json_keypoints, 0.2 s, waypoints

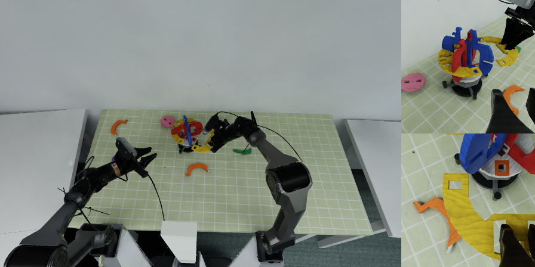R 381 -84 123, 23 45 -86, 89 -46 0, 17. L 265 146 212, 65 -68 -35, -73 -69 -1, 26. Camera -128 -32 944, 55 0 -83, 3 -100 2
{"right": {"points": [353.2, -138.0, 226.1, 364.0, -75.3, 122.6, 397.1, -92.3, 122.4]}, "left": {"points": [187.0, 227.8, 253.8, 248.0, 130.3, 212.2, 281.5, 162.1, 212.6]}}

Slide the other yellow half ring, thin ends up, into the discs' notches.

{"right": {"points": [354.8, -135.7, 225.9, 373.0, -77.0, 122.3, 390.8, -86.1, 122.2]}, "left": {"points": [187.1, 227.8, 253.9, 248.4, 130.7, 212.3, 281.3, 161.8, 212.6]}}
